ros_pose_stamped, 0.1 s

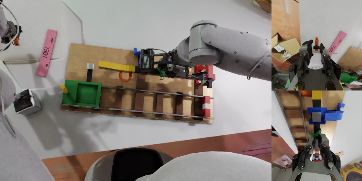R 411 -16 125, 4 19 -98, 100 -9 2, 9. L 551 524 82, 30 8 -95, 23 -97 0, 21. Camera 155 195 868, 23 -14 -96, -3 -99 14
right_pose: {position: {x: 0.4115, y: -0.0163, z: 0.1250}, orientation: {x: -0.733, y: -0.673, z: -0.079, w: 0.059}}
right_gripper: {position: 0.0087}
left_pose: {position: {x: 0.5506, y: 0.5244, z: 0.0818}, orientation: {x: -0.981, y: -0.116, z: -0.156, w: 0.020}}
left_gripper: {position: 0.0211}

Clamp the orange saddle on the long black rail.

right_pose: {position: {x: 0.4116, y: -0.0162, z: 0.1251}, orientation: {x: -0.734, y: -0.672, z: -0.079, w: 0.059}}
right_gripper: {position: 0.0000}
left_pose: {position: {x: 0.5516, y: 0.5263, z: 0.0831}, orientation: {x: -0.980, y: -0.117, z: -0.157, w: 0.022}}
left_gripper: {position: 0.0000}
